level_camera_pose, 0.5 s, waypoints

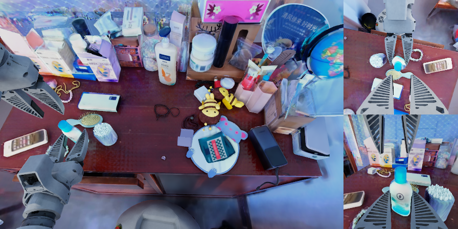R -312 511 204, -14 38 91, 99 1 15, 52. L -329 399 229, 1 100 0, -98 1 -19, 46. Base. Camera 567, -1 88 48, 100 1 0
R422628301486538591599501515052 L418600307501600500402501481046 B500500500

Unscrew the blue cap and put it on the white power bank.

R422629301487537592599501514019 L423601304501600500400501497046
